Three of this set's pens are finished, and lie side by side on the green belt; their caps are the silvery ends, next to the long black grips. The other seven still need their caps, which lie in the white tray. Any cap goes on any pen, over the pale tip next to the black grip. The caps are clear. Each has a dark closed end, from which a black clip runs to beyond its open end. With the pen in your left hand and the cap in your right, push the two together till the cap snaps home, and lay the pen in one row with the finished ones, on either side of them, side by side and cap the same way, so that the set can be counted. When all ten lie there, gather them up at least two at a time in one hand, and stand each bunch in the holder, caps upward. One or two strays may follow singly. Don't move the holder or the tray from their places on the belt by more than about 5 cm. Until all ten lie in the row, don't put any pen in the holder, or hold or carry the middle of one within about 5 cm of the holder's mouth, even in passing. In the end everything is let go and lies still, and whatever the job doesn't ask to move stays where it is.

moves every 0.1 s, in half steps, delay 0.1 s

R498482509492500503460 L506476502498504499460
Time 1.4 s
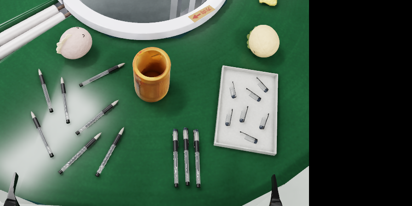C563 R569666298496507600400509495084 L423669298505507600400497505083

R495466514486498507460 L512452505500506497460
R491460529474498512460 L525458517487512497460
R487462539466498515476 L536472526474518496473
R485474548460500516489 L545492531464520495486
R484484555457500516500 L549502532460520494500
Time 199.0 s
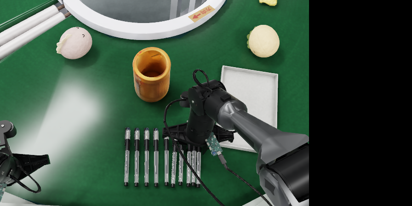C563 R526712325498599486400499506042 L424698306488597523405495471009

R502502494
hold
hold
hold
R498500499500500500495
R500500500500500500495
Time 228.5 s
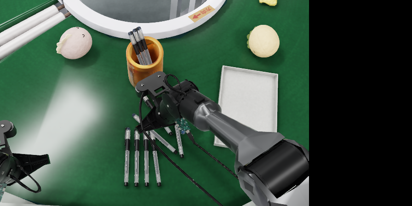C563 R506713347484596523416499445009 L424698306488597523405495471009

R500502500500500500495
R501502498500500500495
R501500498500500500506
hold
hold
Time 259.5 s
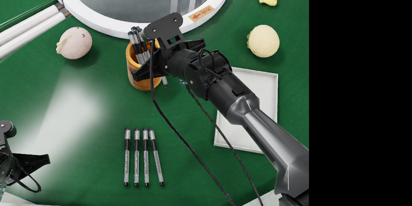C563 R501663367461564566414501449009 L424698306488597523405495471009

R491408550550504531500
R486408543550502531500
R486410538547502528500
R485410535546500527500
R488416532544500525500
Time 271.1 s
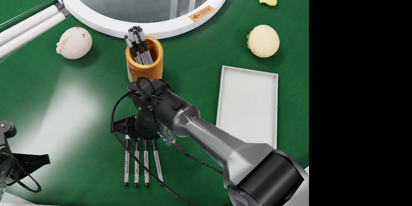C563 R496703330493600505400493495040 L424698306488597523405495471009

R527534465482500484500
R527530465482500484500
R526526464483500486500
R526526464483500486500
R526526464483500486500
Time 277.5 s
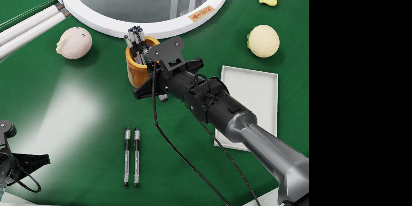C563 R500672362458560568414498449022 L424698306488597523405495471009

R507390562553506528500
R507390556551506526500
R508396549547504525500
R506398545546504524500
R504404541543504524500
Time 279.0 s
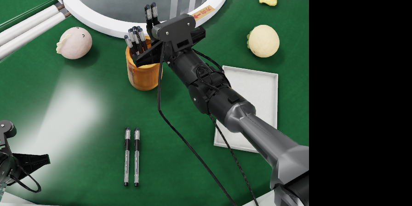C563 R499657378453524585412499452022 L424698306488597523405495471009

R500448518523502510500
R501444517522500511500
R501438514525500511500
R502434513524500513500
R504432511524502513500
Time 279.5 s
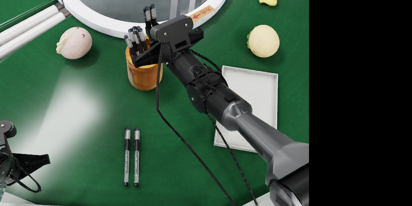C563 R499659379453525585412500452022 L424698306488597523405495471009

R504430511524502513500
R504432511524502513500
R504438511522502511500
R505452507519500509500
R503466503513500506500
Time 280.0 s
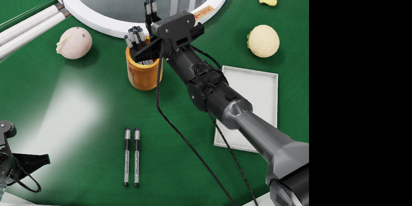C563 R499654381453518586412499452022 L424698306488597523405495471009

R500480500507500504500
R498488499
R498494499
R498496499
R498496499
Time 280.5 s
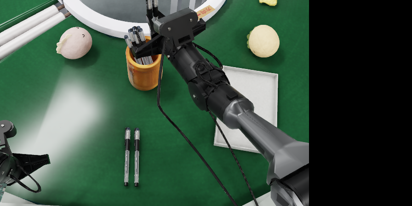C563 R499651382453514587412500453022 L424698306488597523405495471009

hold
hold
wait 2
R500514497
R498526496
R500548494503500500500
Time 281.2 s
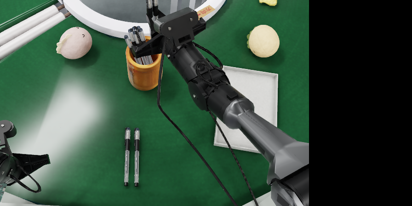C563 R499650382453512587412500453022 L424698306488597523405495471009

R500572494503498500500
R498592496
R497604500
R496602502493500496500
R496596502491500495500
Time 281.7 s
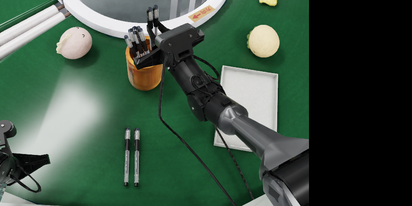C563 R500661381452509588412501452022 L424698306488597523405495471009

R497572500491500495500
R496564499490500496500
R496562499490500496500
R496560499491500495500
R496556499491500495500
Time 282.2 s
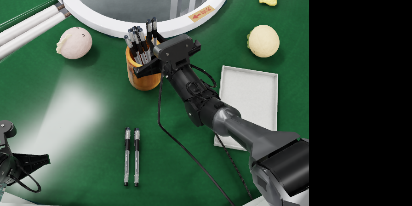C563 R499671382453512587412501452022 L424698306488597523405495471009

R497550497493500496500
R497544497493500496500
R497538497494500498500
R497538497493500496500
R497538497493500496500
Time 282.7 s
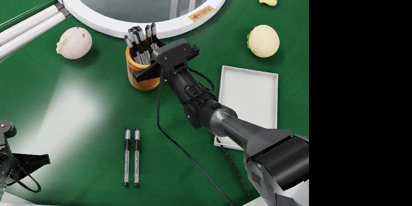C563 R499676382453515587412501452022 L424698306488597523405495471009

R497534497494500498500
R497532497494500498500
R497528497
R497524497
R497520497
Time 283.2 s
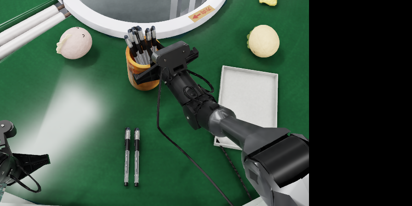C563 R499679382453517587412501452022 L424698306488597523405495471009

R497518497
R497516497
R497514497
R500510497
R500506497
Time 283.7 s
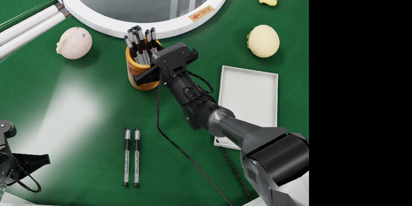C563 R499681383453518587412500452022 L424698306488597523405495471009

R500504497
R500504497
hold
hold
hold
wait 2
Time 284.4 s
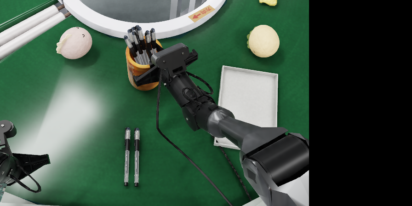C563 R499682382453518587412500452022 L424698306488597523405495471009

hold
hold
R502500501500500500514
R502500501500500500510
hold
hold
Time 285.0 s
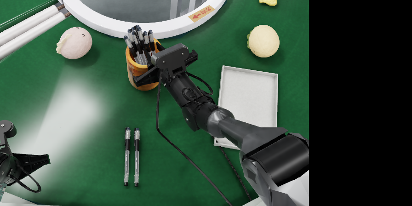C563 R499682382453518586412500452032 L424698306488597523405495471009

hold
hold
R504482493
R507466485
R515444473503500503500
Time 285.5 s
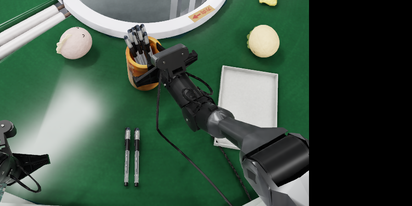C563 R499681382453518586412500452032 L424698306488597523405495471009

R520428462
R525434453
R529444448
R528472447491500495514
R526494449482500490514
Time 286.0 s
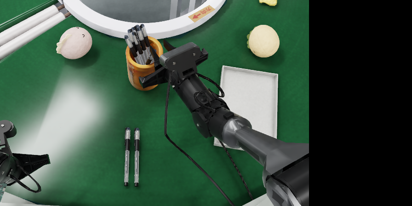C563 R503668373453515587412500452035 L424698306488597523405495471009

R517514456471500488508
R507526461465500488500
R500534466463500491500
R494536468461500493500
R491532468461500496500
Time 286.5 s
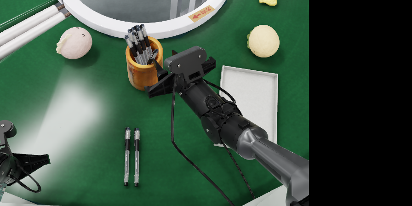C563 R506669365454533583412498452045 L424698306488597523405495471009

R486526467461500496500
R482524466460502497500
R479526463460502497500
R479530460459504496500
R477532456457506497500
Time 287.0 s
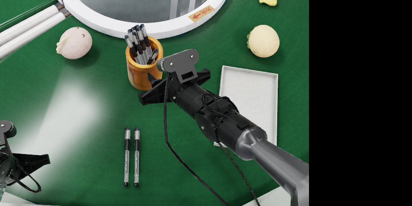C563 R503673357455553572412488454045 L424698306488597523405495471009

R477536453454508497500
R477540453454508495500
R477546451453508493500
R474554448448510492500
R475564444447514491500
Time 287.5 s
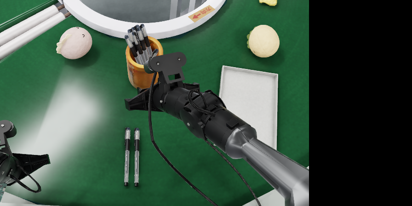C563 R497677349458570558410477463045 L424698306488597523405495471009

R475568441445516487500
R477568441448516484500
R482568439448516481500
R486570440449516477500
R490570441450516472500
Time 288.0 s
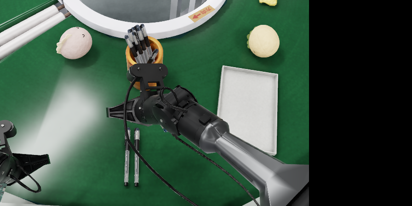C563 R489686339466586538406472481045 L424698306488597523405495471009

R497570442453516469500
R503570442452514466500
R509568447455512463500
R516564451458510463500
R523548459468506470500
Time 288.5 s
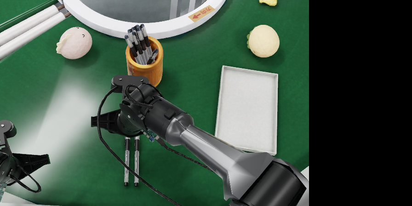C563 R484696331481597518402482495045 L424698306488597523405495471009

R527544465473504474500
R529538470476502476500
R529536470477502477500
R529532470479502479500
R532528469482502479500
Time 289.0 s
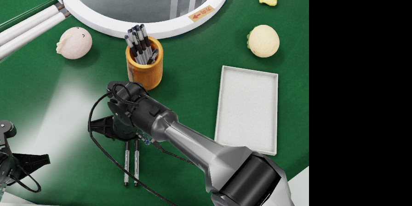C563 R484702330489599509401489498045 L424698306488597523405495471009

R533528468482502479500
R533528468482502481500
R535528469483500480500
R535522469483500480500
R535518469483500483500
